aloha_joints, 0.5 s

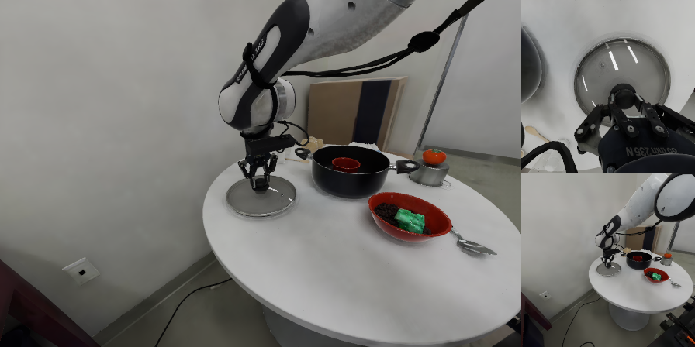R joints 17 60 -7 -67 7 125 9, 739 169 52, -2 1 -100, -2 100 1, 45. Camera 245 356 370, 82 -32 -47, -40 -92 -7
[0.301, 1.039, -0.127, -1.166, 0.120, 2.183, 0.148, 0.51]

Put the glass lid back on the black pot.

[0.303, 0.825, -0.147, -1.219, 0.100, 2.032, 0.140, 0.05]
